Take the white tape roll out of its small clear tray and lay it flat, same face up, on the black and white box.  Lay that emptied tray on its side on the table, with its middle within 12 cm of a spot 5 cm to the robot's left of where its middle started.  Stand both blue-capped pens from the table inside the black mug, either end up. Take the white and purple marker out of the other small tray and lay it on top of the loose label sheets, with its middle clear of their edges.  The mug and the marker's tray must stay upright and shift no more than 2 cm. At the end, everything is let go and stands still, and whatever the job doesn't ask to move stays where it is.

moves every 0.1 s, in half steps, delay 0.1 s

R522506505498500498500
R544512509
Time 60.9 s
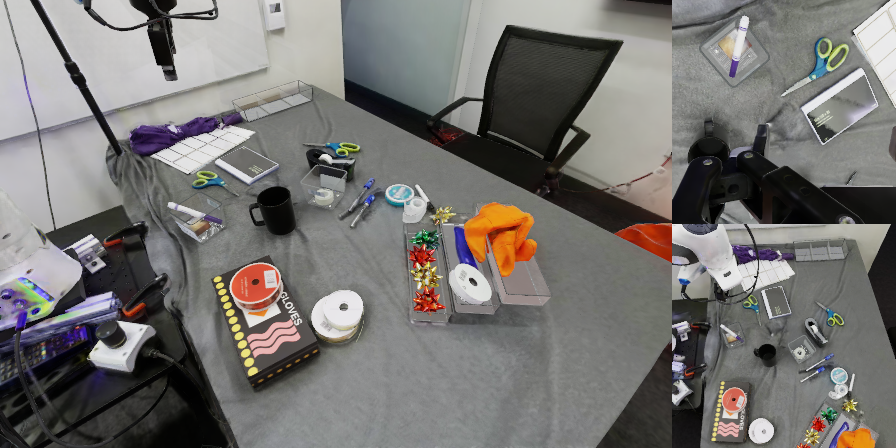C543 R412554428480595523476472593087e327470350

R584538516494500494486
R619562523490498492486
R641594523486496490478
R649618526486494490488
R647634524484494492478
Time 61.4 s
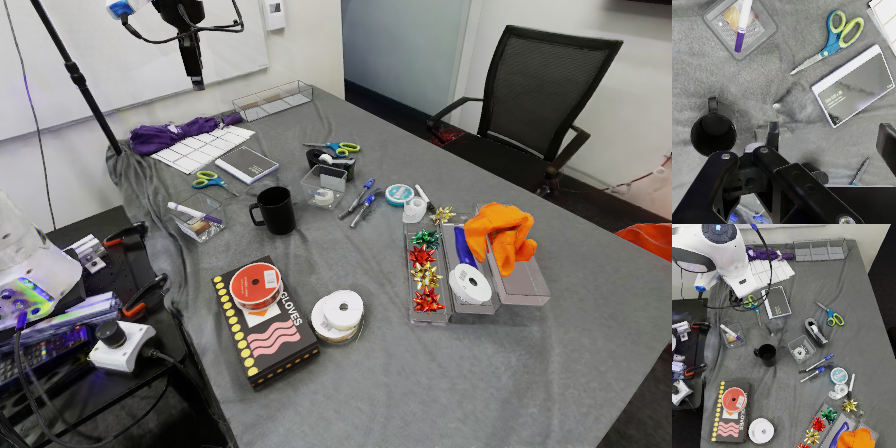C543 R428565431485597520475477594063e338469358

R643640524484494490488
R639642523484494490478
R635642523486494490487
R633642523486494488480
R635642523486494488489
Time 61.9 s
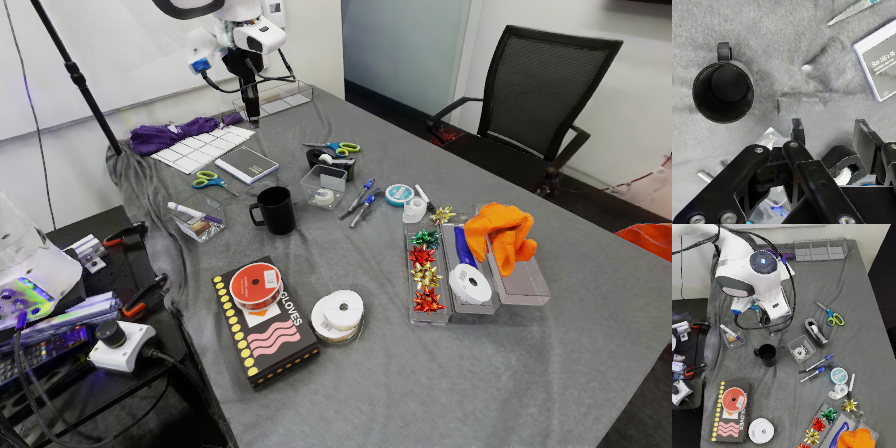C543 R449592435490599511474487596040e362474374

R637640523486494488489
R639640523486494488500
R641630525486494488500
R641622525486496488500
R623594525490496490500
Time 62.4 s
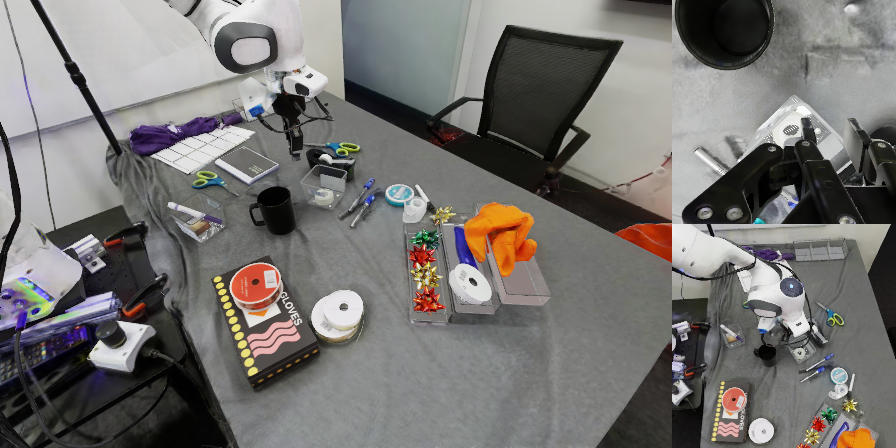C543 R469617439496600503471496595029e382487387

R607570523492498492500
R576538516494498492500
R552514511496500494500
R532498505
R522490501
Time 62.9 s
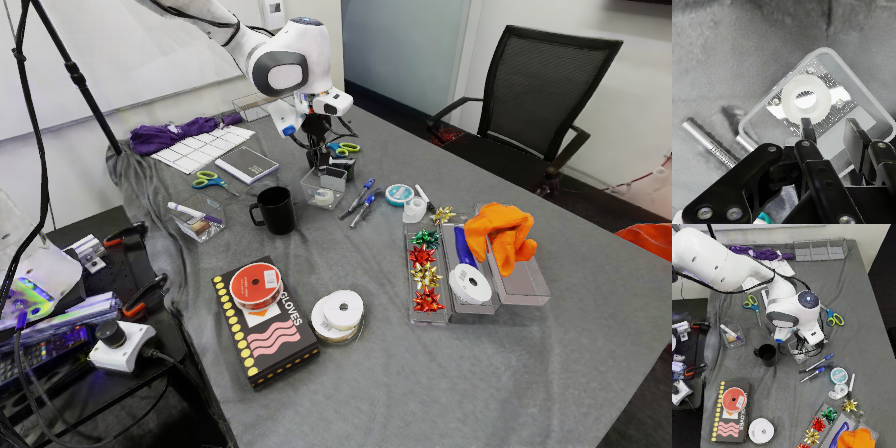C543 R481627442499600501470499595029e392498394

R516490498
R512492496
R508496496
R504498496
hold
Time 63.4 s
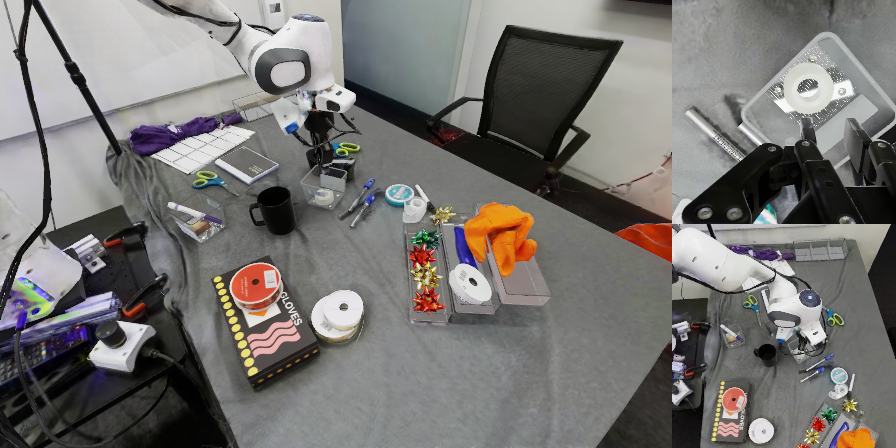C543 R483625442501600500470500595029e392499394

hold
hold
hold
hold
hold
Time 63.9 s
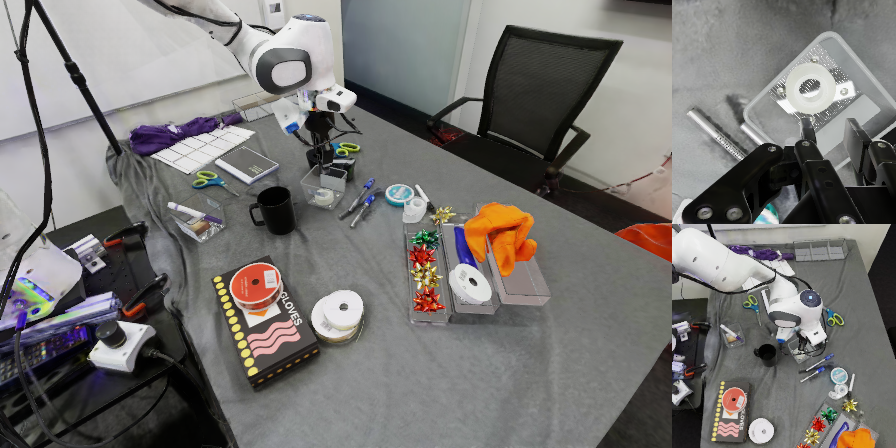C543 R483626441500600500470500595029e392500394

R496522504508498508500
R492542506516498516500
R488560508522498521500
R490570512527498523500
R492564514524498517500
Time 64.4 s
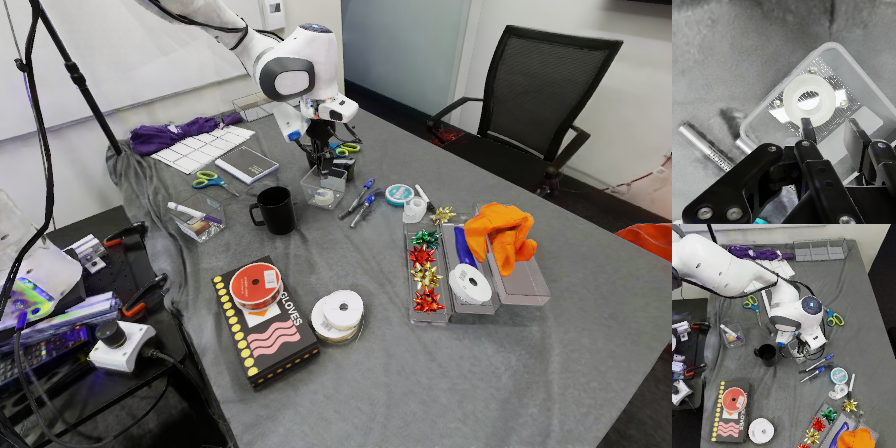C543 R481632440493600505471493595029e395502393

R494554518518498512500
R495544524514498506500
R495538528512498504500
R497524526510498502500
R502512520510498500500
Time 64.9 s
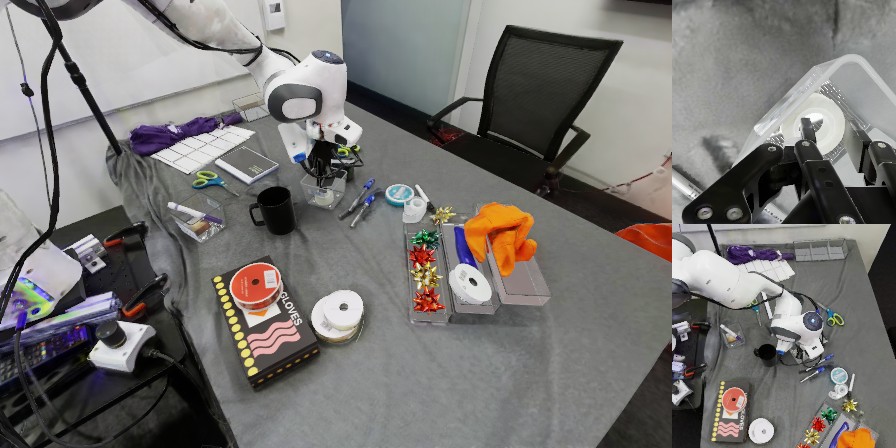C543 R479642441487599508471488595029e400508392

R504504516510498498500
R504498514510498498500
R504498514510498498500
R502498514510498498500
R502498510508498498500
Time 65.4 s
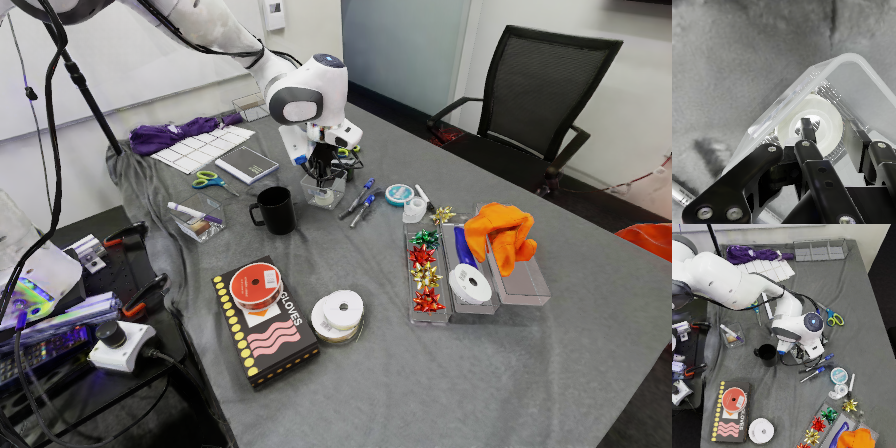C543 R480642442487599510471487595029e401509392

R502500506506500498500
hold
hold
R496502498
R494502498
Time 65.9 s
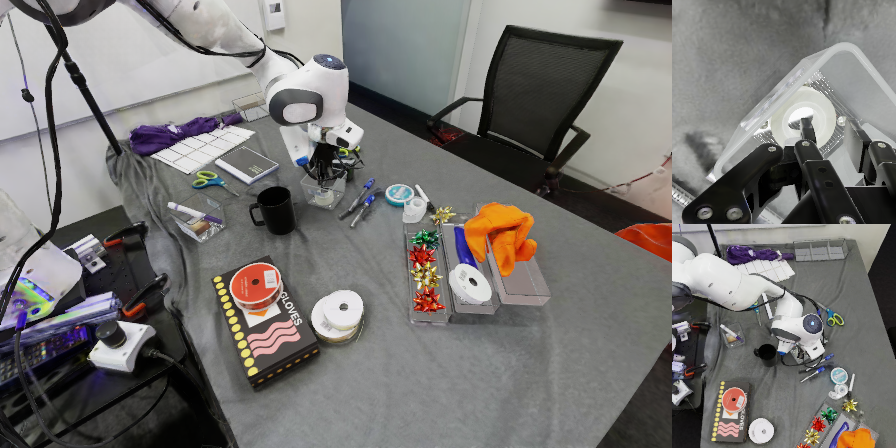C543 R480642443488598513471484594029e401509392

R496500498
hold
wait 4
R498502500
R498508502500500498500
R496514502
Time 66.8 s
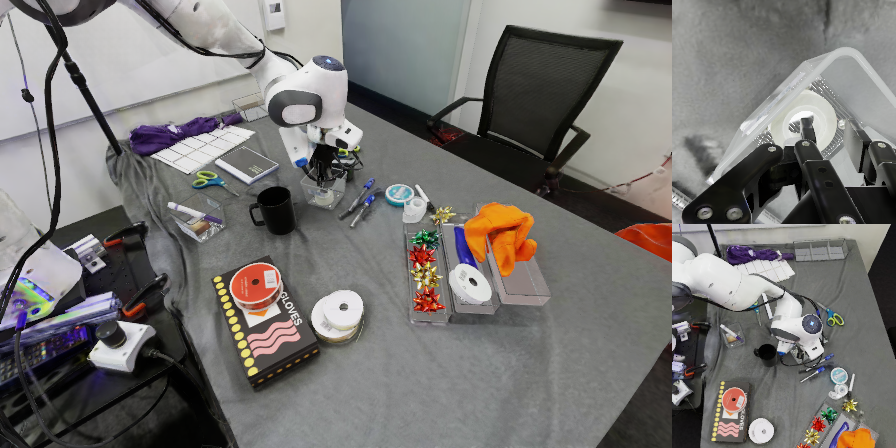C543 R480643443488598513471484594029e401509392

R496520504
R496522506
R498524506
R502522502496500496500
R508520498492500492500
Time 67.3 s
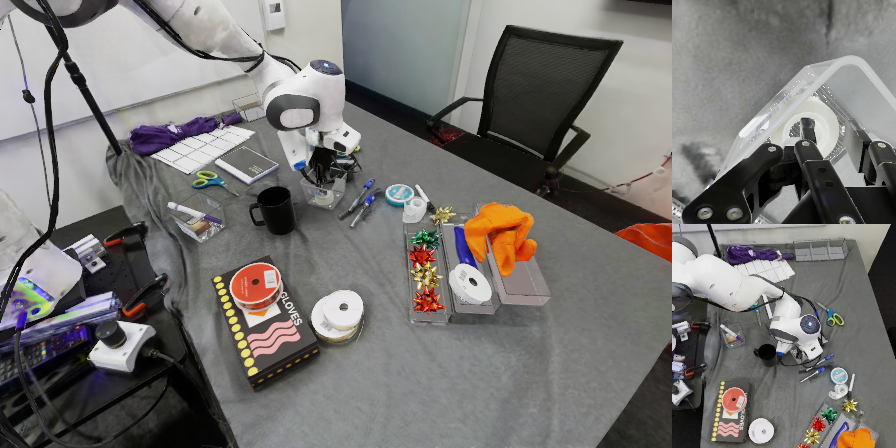C543 R479645443489599513471484594029e401510392

R508522494486498488500
R512520488482498486500
R512518486480500484494
R514516484478500483494
R510514484482502488472
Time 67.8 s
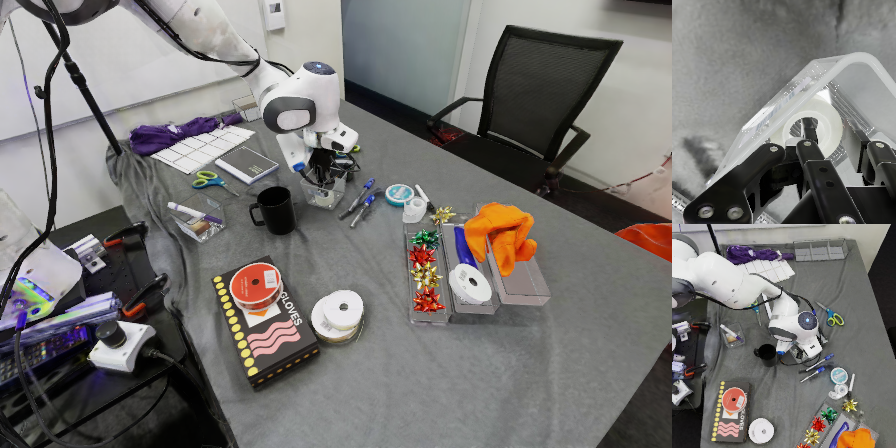C543 R480647443495600508469491595023e400510395

R510512488486502492477
R508508490490502494480
R508504488492502496481
R504486486492500496481
R498468484492500496490
R498440484492500496490
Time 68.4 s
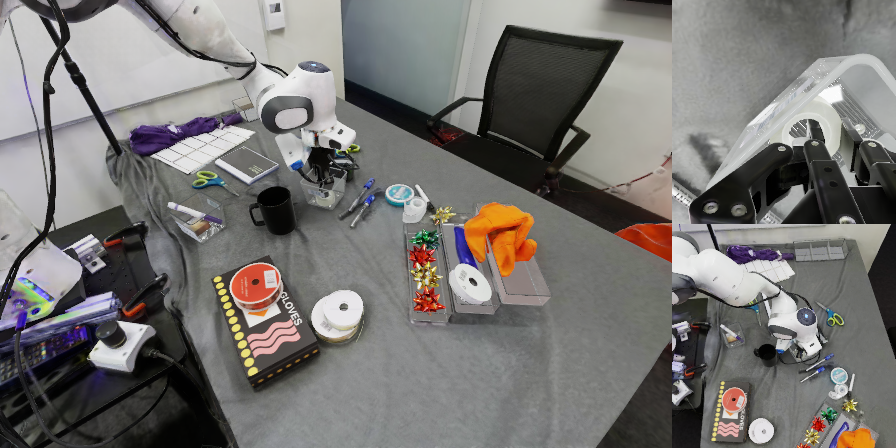C543 R481647442498600505468494595019e398508396

R494414486492502496490
R492386488492502498490
R488370486490502500490
R484380484490502502490
R484398482490502502490
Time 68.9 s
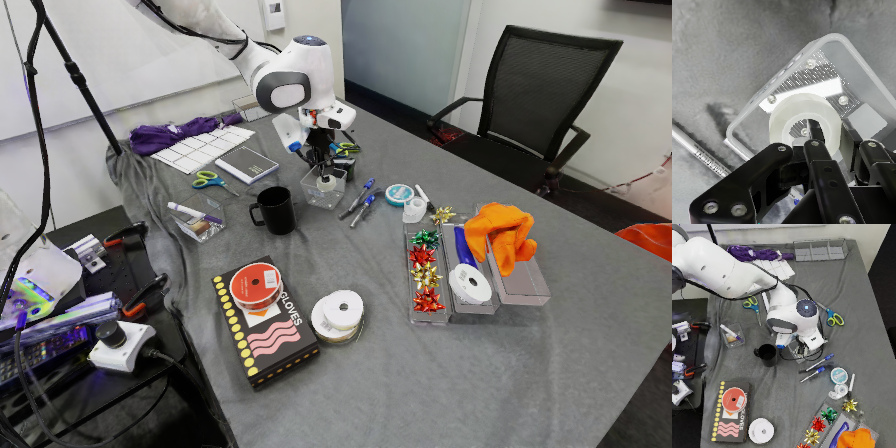C543 R482630443500600506468495595019e394501394

R484438482490502502490
R484470482490502502490
R486490482490502502490
R488498484490502502490
R492498486490502502490
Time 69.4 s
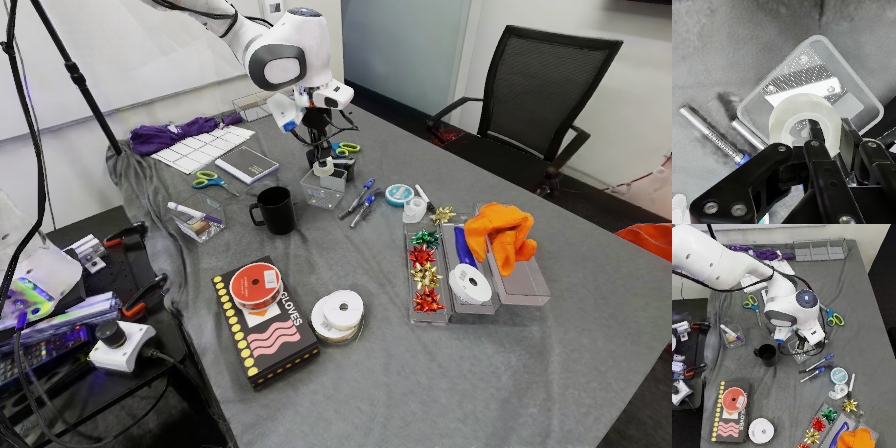C543 R481622442500600506468495595019e390496392

R496494488490502502490
R496494492492502502490
R498492496
R502494498
R504496500
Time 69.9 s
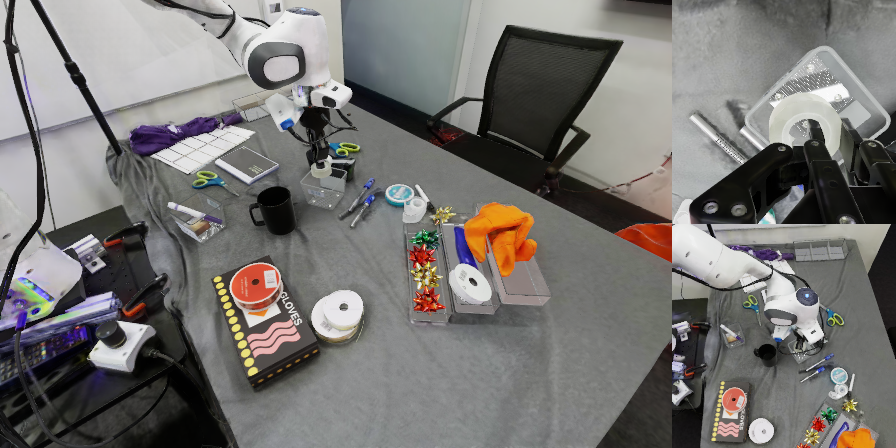C543 R480622440499600501469498595019e389496393

R504498500
R504500502
R502502502
R502502502
R502504502
R502504502
R502504502
R502504502
R502504502
R482504518
R461506533
R420508564
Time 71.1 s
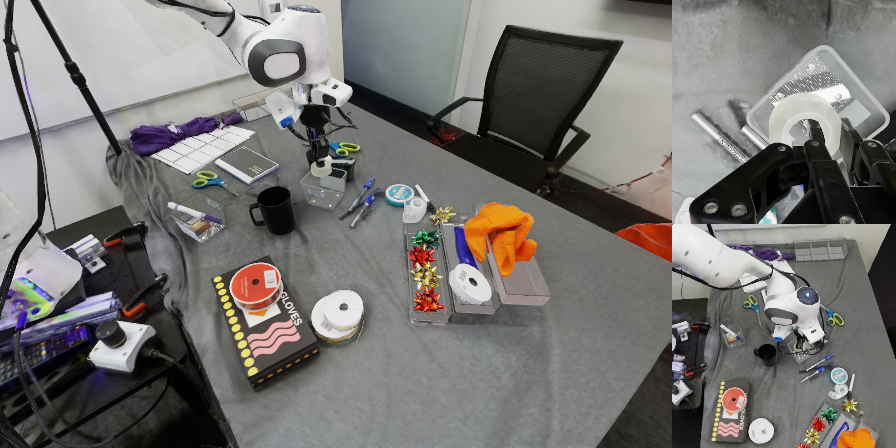C543 R479621442499600501469499595019e388495394

R386512587
R357514603
R345512608
R341512604
R341512600502500494490
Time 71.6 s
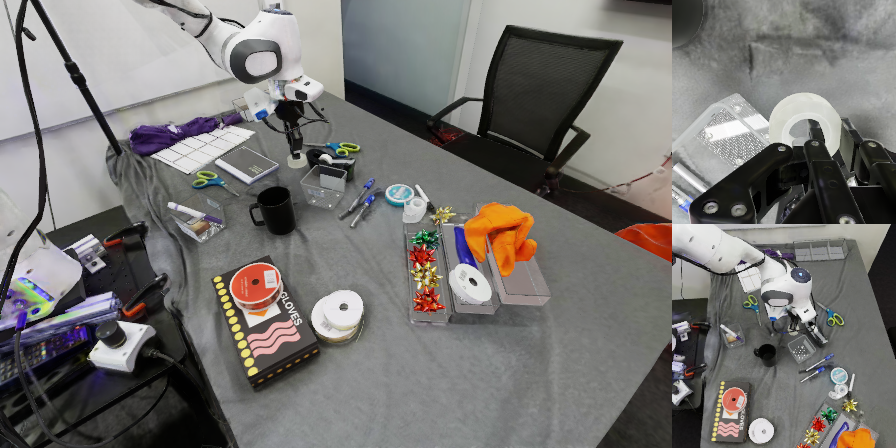C543 R456626462497600500468499595019e381494400

R346514596500502494490
R348518596502502494490
R350524598502502494490
R354528598
R370540589
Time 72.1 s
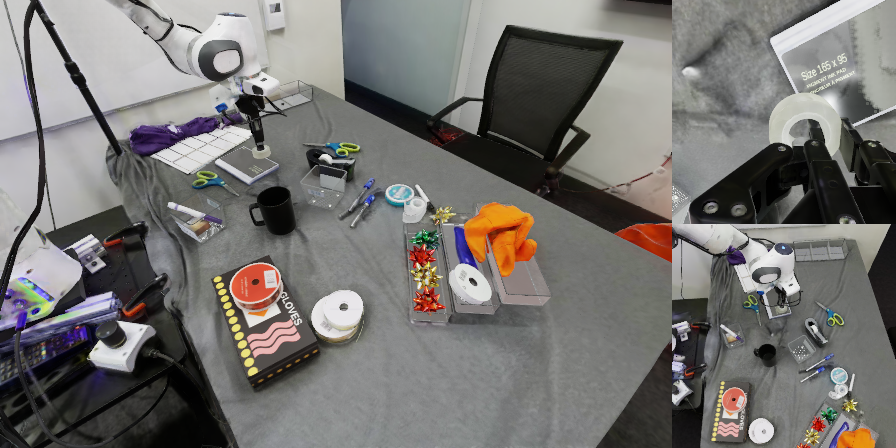C543 R430629481498600498468501595019e372494407

R388554581
R433568550
R471578527
R502572512
R514562506
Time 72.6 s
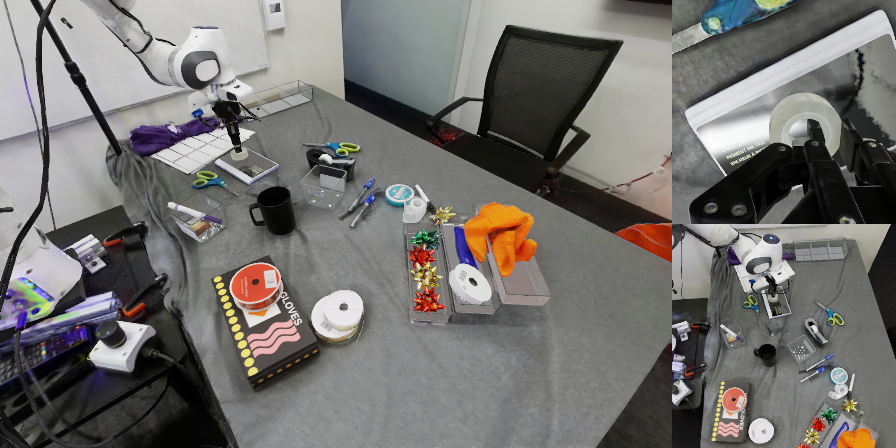C543 R411640492499600498468502595019e367498415

R514544508
R512528508
R500500500500500500490
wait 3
R500502500502500498490
R502504502504500498490
R502508502
R502510502
R502512502504500498514
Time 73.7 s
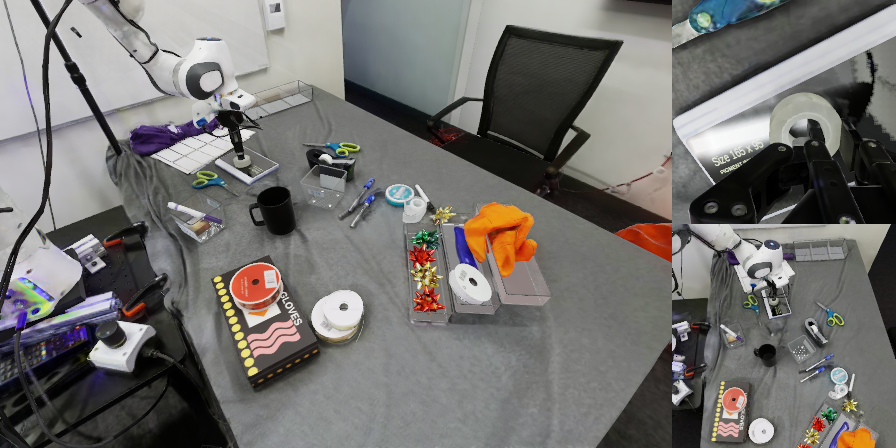C543 R412644492499600498468502595019e368501417

R502514502504500498509
R502516502504500498509
R502518504
R504512504
R504506506
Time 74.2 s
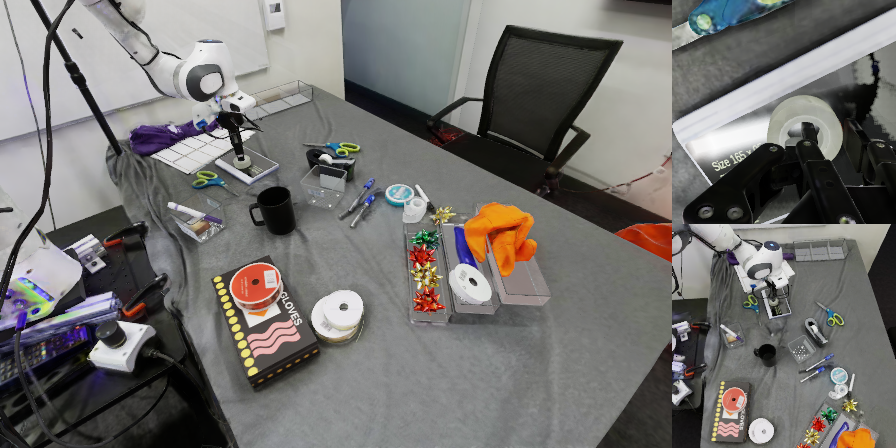C543 R411646491499600497468502595027e368501418

R504502506
R504500506
R504500506
R504500506
R504500506
R504500506
R502502504
hold
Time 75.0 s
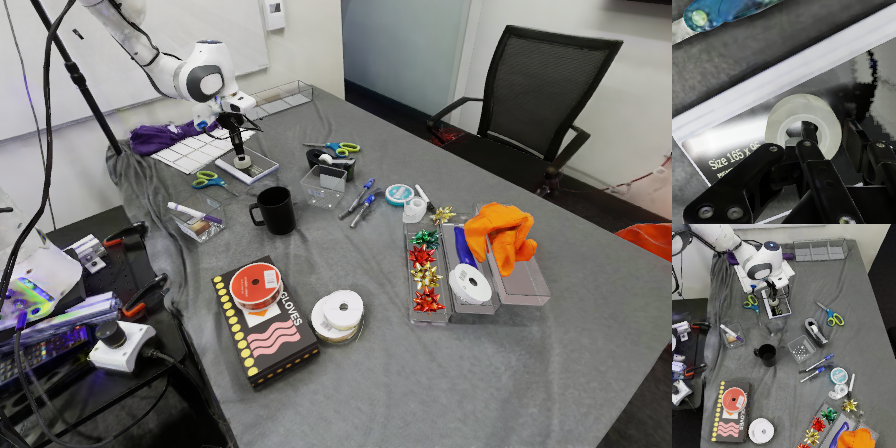C543 R412646492500600499468501595027e369502418

R498504498
R498504496
R498502496
hold
hold
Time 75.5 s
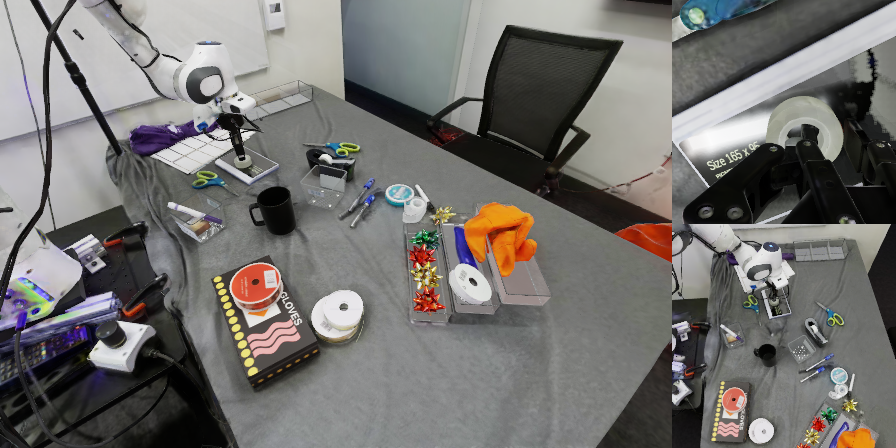C543 R412646492500600499468501595027e368501417

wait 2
R496470496
R494440490
R505416478502496498500
R517398464502490494500
R554400427504474486500
R587408396507460476500
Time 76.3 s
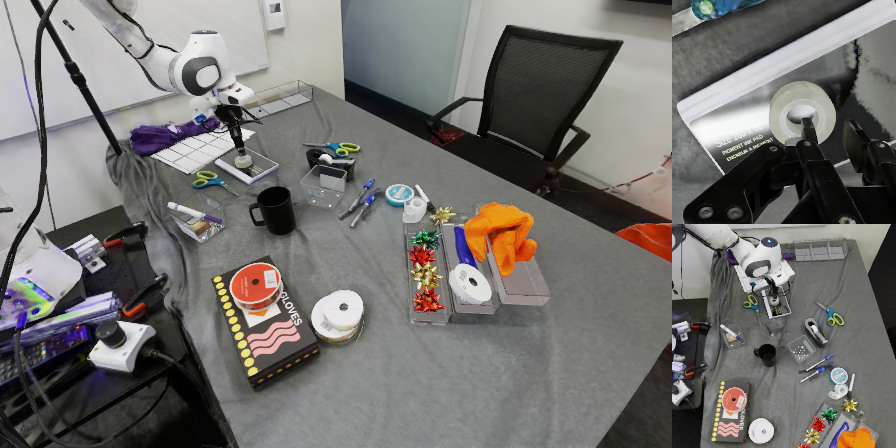C543 R414638492503600502466499594027e367497413

R615422369511448470500
R626432355515442466500
R626438353515440464500
R622442355515438464500
R617446359515438464500
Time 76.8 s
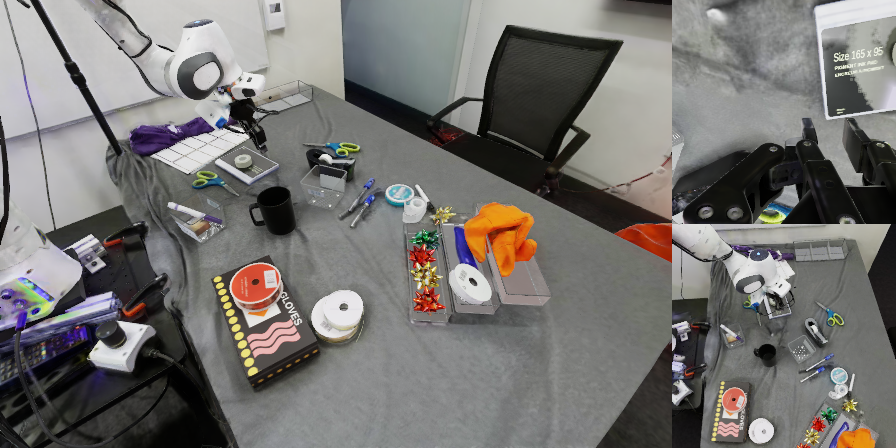C543 R438626471520597515440500580027e371486399

R605454375513442468500
R580462404511454474500
R572472416509458476500
R549480445506466480500
R559488441508464480500
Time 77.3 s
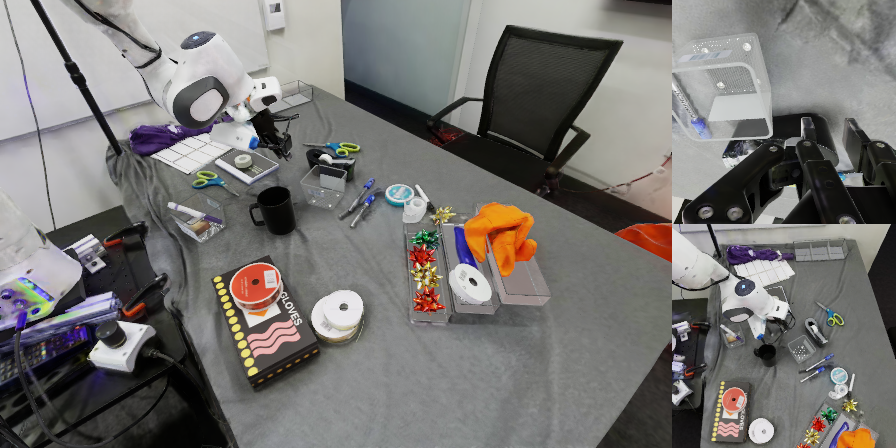C543 R459619448531590531419508557027e381484379

R549494457508470484500
R549516473506476486500
R544534491506482490500
R528532511504486494500
R520522520504490496500
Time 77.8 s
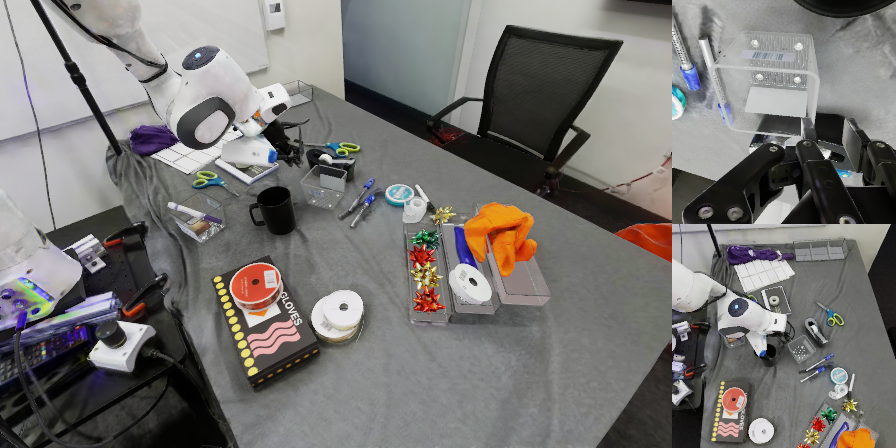C543 R466621440533587537413513547027e388486369

R518510516502494496500
R518502512
R516500510
R514500508
R512500508
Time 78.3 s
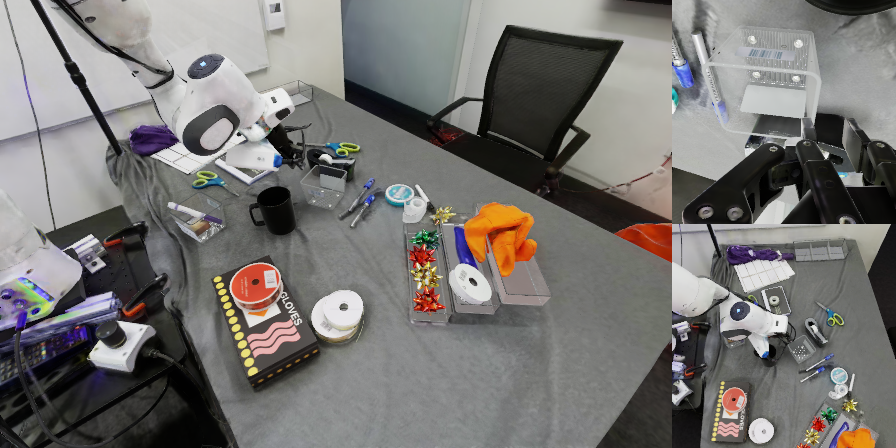C543 R467622442533586539412513546027e391489369

R508504504
R506504500
R502504498
hold
hold
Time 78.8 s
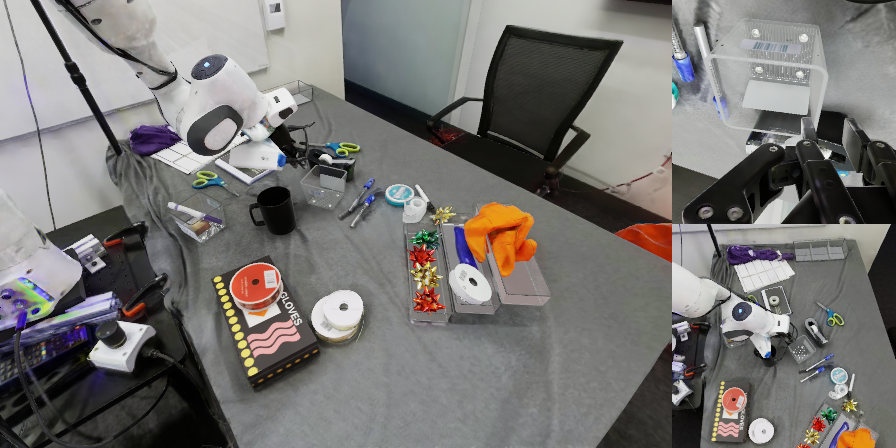C543 R468623442533586539412514545027e392490369

hold
hold
R510520510
R520542520
R527564533
R533580541
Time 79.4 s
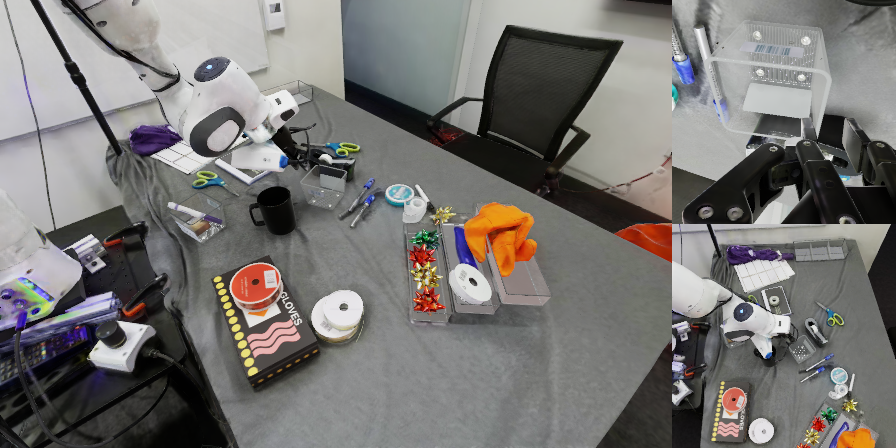C543 R469626444533586538412515544027e394492371

R533576539
R533566533
R527544523
R520524514
R514508506502504500472
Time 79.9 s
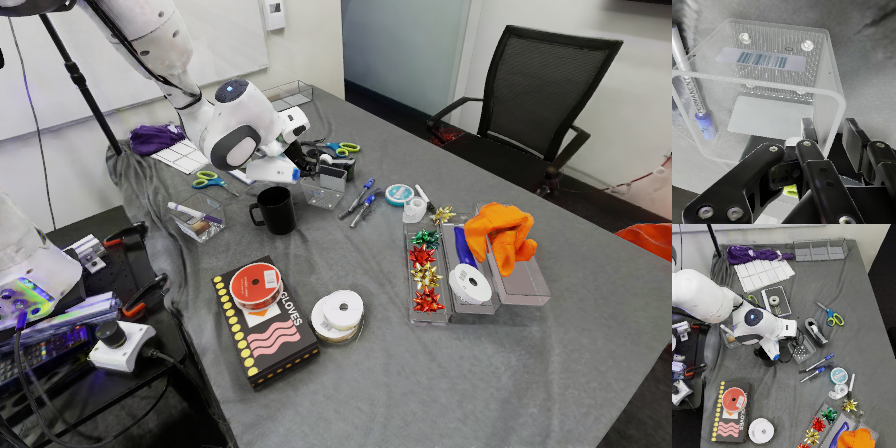C543 R473637449533586539411514544027e401501377

R508500502502504500472
R502496498502502500476
R498494496502502502486
R494492494
R488488492
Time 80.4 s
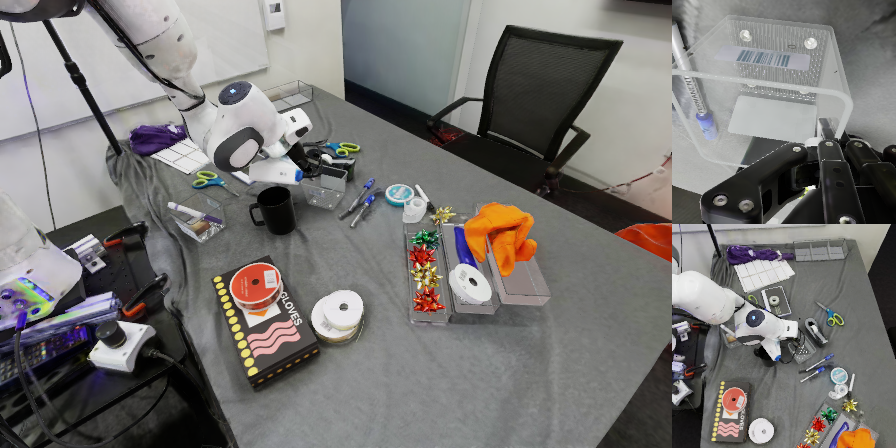C543 R474637449533586539411514544003e401501377

R472470493496500504500
R456452495490496508496
R446440497478490511496
R442434497466486517496
R452442495472488513496
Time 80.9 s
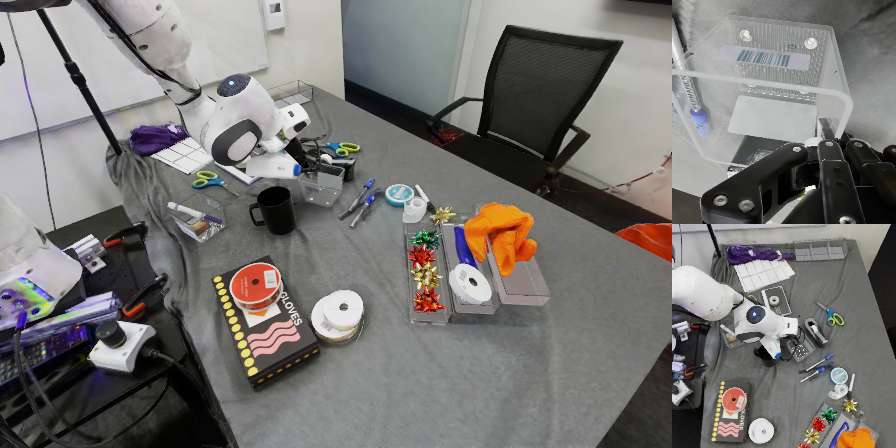C543 R470634450528589535409514539003e398498378

R466456491480494510496
R478474483490500506496
R485492478492502506496
R485498478494502506496
R484496480496502506496
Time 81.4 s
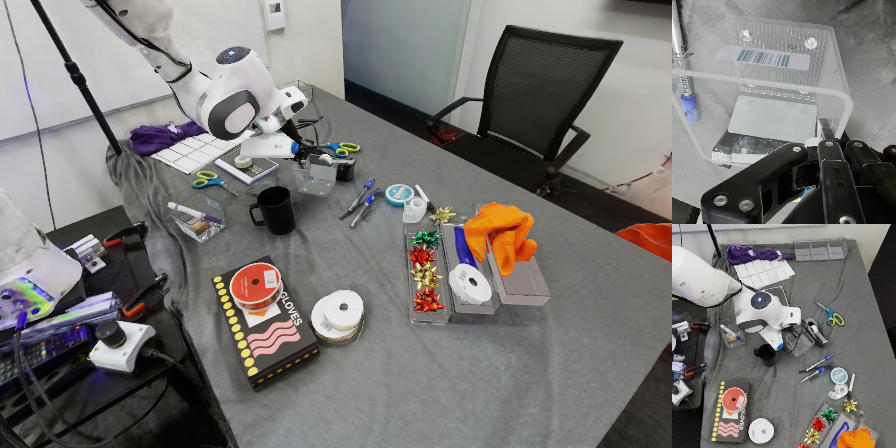C543 R468629451525592529407514535003e392492379

R486492488
R490490492
R492490496
R496494500
hold
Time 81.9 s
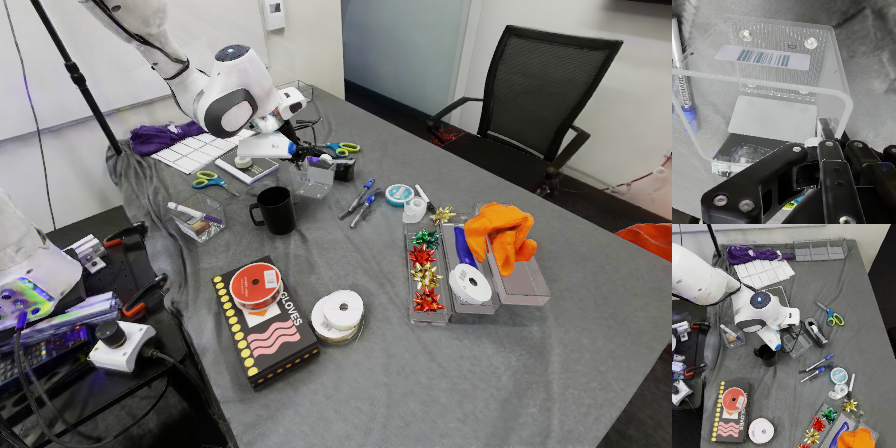C543 R466628449524593527407513535003e391491379

hold
hold
hold
R502502502
R502504502
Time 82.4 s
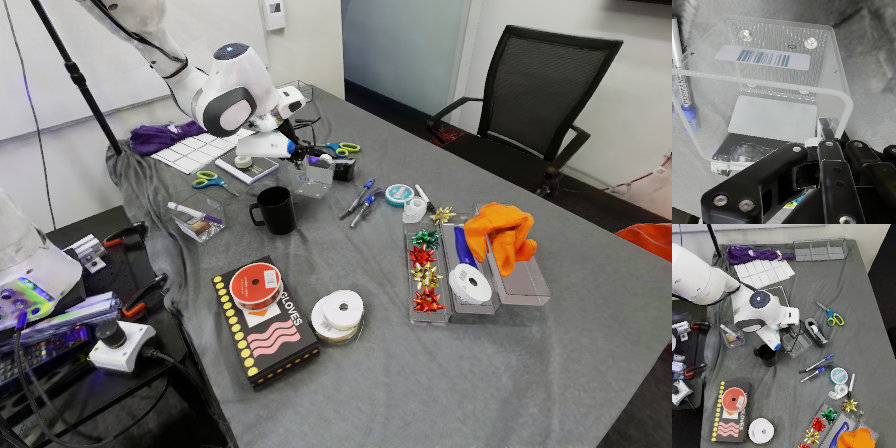C543 R466628449523593528407513535003e391490379

R502504502
R502504502
R502504502
R502504502
R490504508486492504496
R478504513472486507496
R461502521452476513496
R455494527438470514496
R453488523428468510496
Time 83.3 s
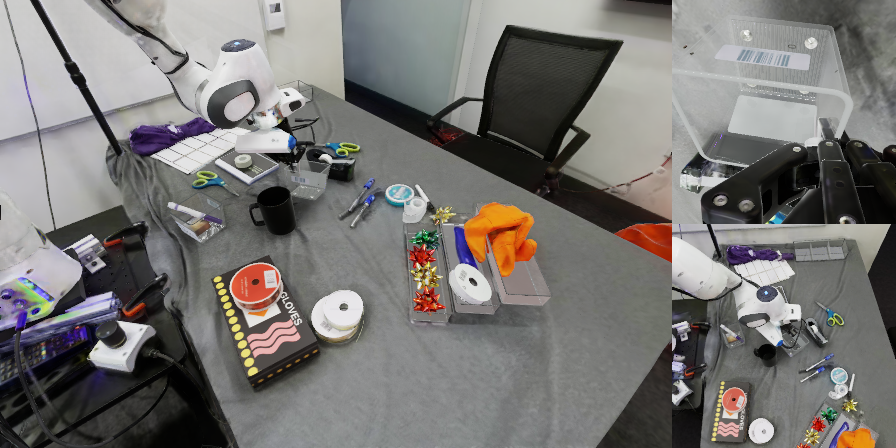C543 R458631450512598512403509522003e388491384

R458486517424468506496
R464494507422468502496
R470504503422468500496
R480520502422468494496
R488532502420468490496
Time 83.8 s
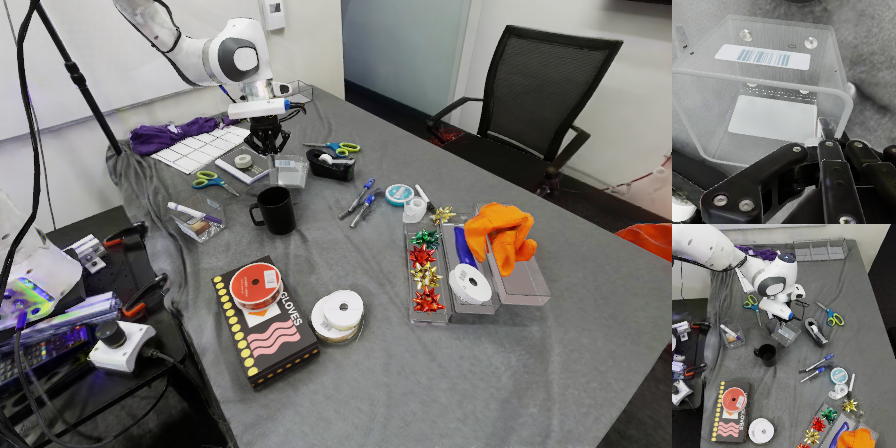C543 R445629452506594468400505494003e383495398

R494542502420468486496
R498546502420466482496
R506548504430470480496
R514548504441472479496
R526544507459482479496
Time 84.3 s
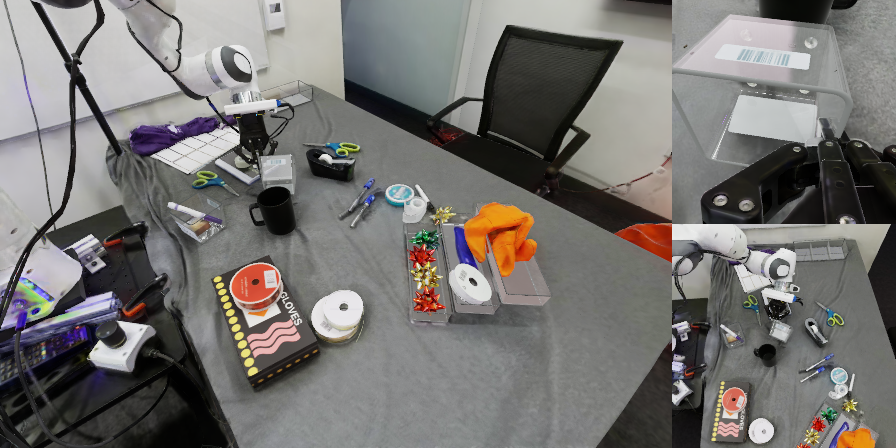C543 R437636450518573434404498472003e382508414

R534536507474488481496
R538522509486494484496
R538512509494496484496
R536504509496496486496
R532502507496496486496
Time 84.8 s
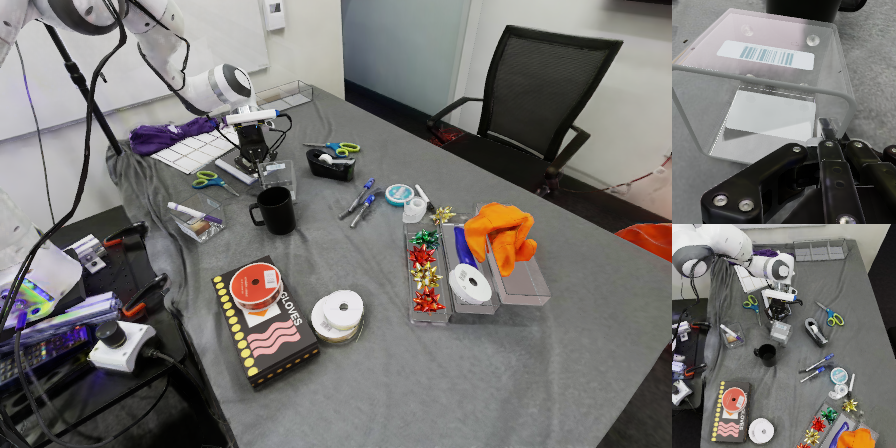C543 R437642450523563426406497467003e381519422

R528500507496496486526
R526498507496496488526
R526496507498496488525
R526492507498496488515
R526492509498496488505
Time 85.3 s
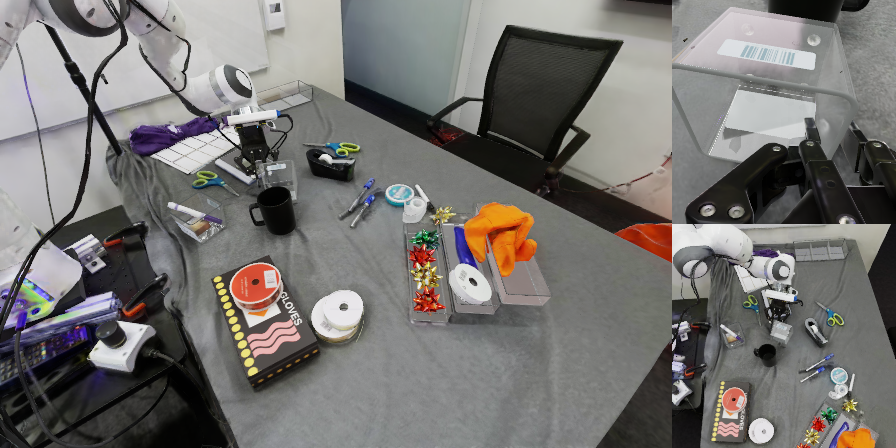C543 R438643450524563426405497467030e381519422

R526492507498496488500
R524492507498496488500
R524492507496496488500
R524492507496496488500
R520494506498496488500
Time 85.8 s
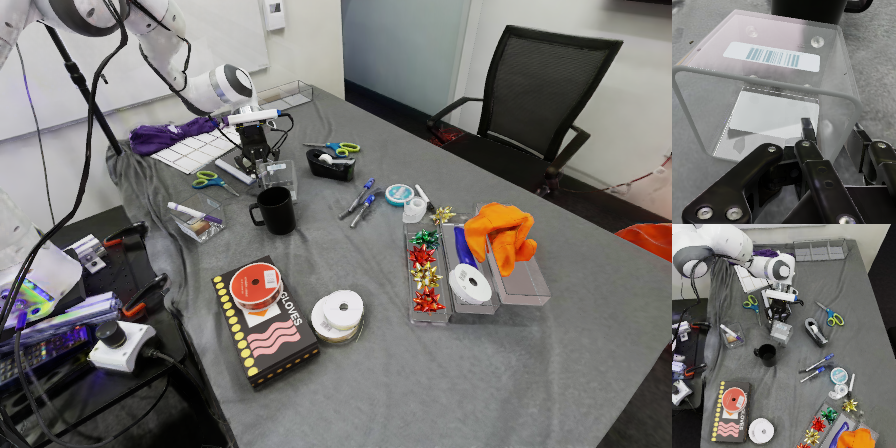C543 R439642451525562426406498467029e380519422

R512498504498498490500
R504500504498500494500
hold
hold
hold
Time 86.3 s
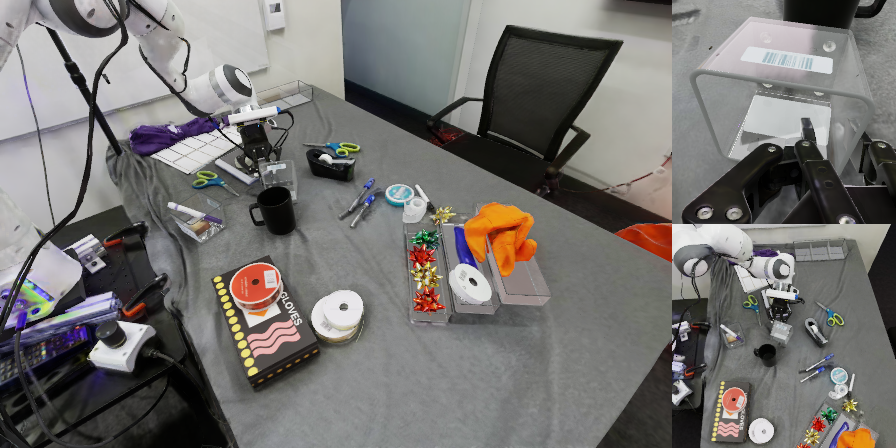C543 R441642452529561426406502465029e380520423

hold
hold
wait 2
R498494520
R495488544
R488476570
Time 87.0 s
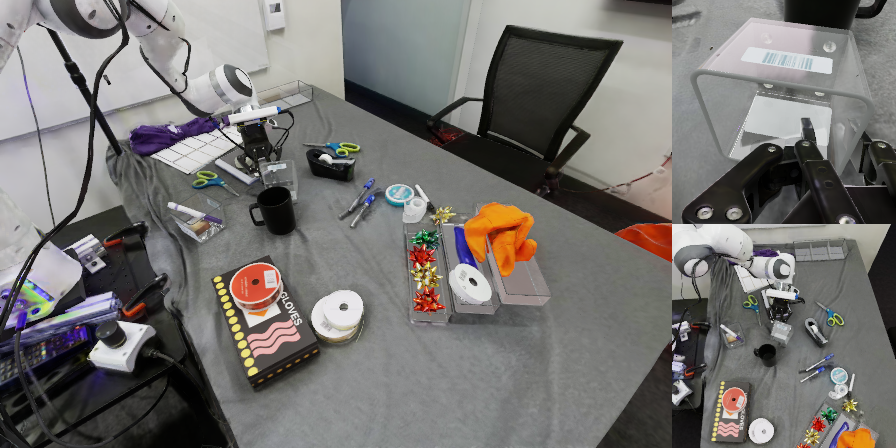C543 R442641453529560426406503466029e379521424

R478472587
R480450580510506504500
R484430564520512506500
R516400520536522507500
R542372481550532505500
